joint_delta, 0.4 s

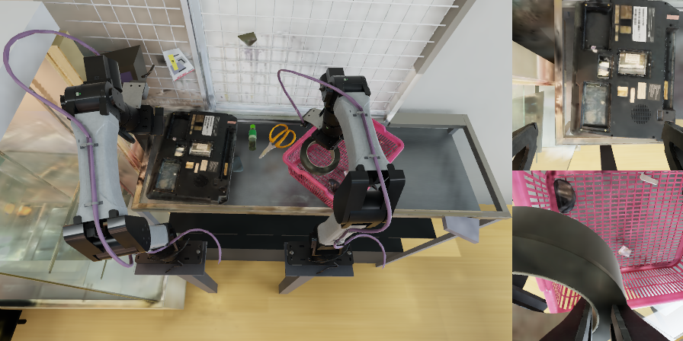R joints 2 88 88 -86 9 -43, 274 -245 217, 7 -16 -98, 70 -69 16, 11. L joints 12 74 91 -80 6 11, 273 269 301, 46 -2 -89, -1 -100 1, 90. Camera -175 -19 896, 47 -1 -88, 1 -100 2

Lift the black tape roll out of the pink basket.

R632524561466477624489
